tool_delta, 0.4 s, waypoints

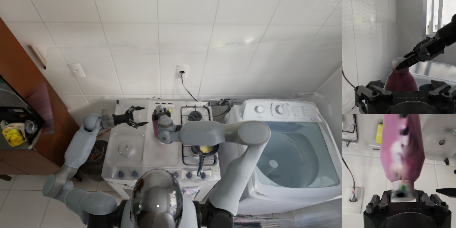R -49 895 641, -19 54 82, -97 1 -23, 45. L -122 907 610, 96 9 26, 26 1 -96, 102. Camera 1190, 2 83 56, 100 -2 0

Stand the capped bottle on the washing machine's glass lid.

R456498473498499499455 L525498451488500501501
